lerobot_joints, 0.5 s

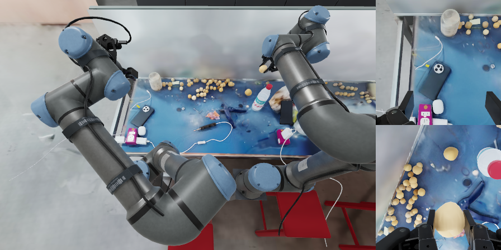R joints -89 -92 -94 -73 103 62, 550 -348 321, 17 22 -96, -85 -46 -26, 36. L joints -45 -53 -111 -85 71 40, 369 337 425, 47 1 -88, 0 -100 -1, 87. Camera -142 42 952, 47 2 -88, 2 -100 -1
{"right_j1.pos": -89.3, "right_j2.pos": -92.0, "right_j3.pos": -94.1, "right_j4.pos": -73.3, "right_j5.pos": 102.7, "right_j6.pos": 61.5, "right_grip.pos": 41, "left_j1.pos": -45.2, "left_j2.pos": -52.9, "left_j3.pos": -110.9, "left_j4.pos": -85.0, "left_j5.pos": 71.3, "left_j6.pos": 40.3, "left_grip.pos": 99}

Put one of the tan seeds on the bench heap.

{"right_j1.pos": -79.5, "right_j2.pos": -117.3, "right_j3.pos": -95.2, "right_j4.pos": -59.3, "right_j5.pos": 100.2, "right_j6.pos": 67.2, "right_grip.pos": 0, "left_j1.pos": -45.2, "left_j2.pos": -52.9, "left_j3.pos": -110.9, "left_j4.pos": -85.0, "left_j5.pos": 71.3, "left_j6.pos": 40.3, "left_grip.pos": 99}
